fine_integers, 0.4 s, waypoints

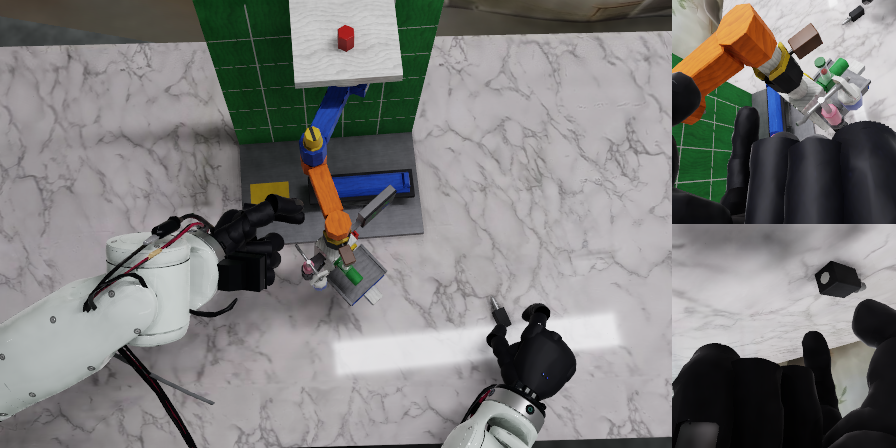R 330 -297 52, 71 29 -65, -39 92 -2, 28, tips -16 -138 197, -5 -168 191, -30 -137 94, -13 -136 82, 2 -128 80. L 426 18 304, 49 -87 1, 5 2 -100, 35, tips -37 145 187, -26 179 184, -29 139 86, -18 136 76, 1 130 70. Camera 165 -24 1124, 29 0 -96, -2 -100 0
32953,-29712,5211,-4673,22325,1946,2772,-1635,-13797,19716,-517,-16834,19087,-2968,-13746,9449,-1329,-13624,8248,193,-12835,8018,42639,1836,30363,-4445,19218,-19112,3479,-3715,14507,18739,-2570,17915,18374,-2890,13878,8551,-1791,13570,7557,97,13019,6959

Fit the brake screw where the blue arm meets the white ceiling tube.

33254,-29493,3812,-4366,22449,1850,3179,-1614,-13815,19705,-506,-16813,19074,-2969,-13747,9448,-1330,-13625,8247,189,-12839,8013,43084,1139,30370,-4440,19216,-19105,3872,-3707,14510,18737,-2558,17896,18366,-2892,13879,8549,-1792,13570,7556,95,13021,6956
